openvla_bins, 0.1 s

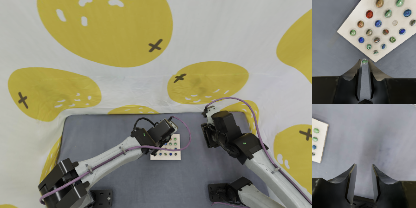R 236 146 748, -15 -6 99, 94 -33 12, 30. L -13 193 772, 21 18 96, 69 67 -28, 12. Camera 851, 1 -41 -91

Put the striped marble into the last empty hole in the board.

139 126 126 124 131 126 89 138 128 128 128 133 142 0
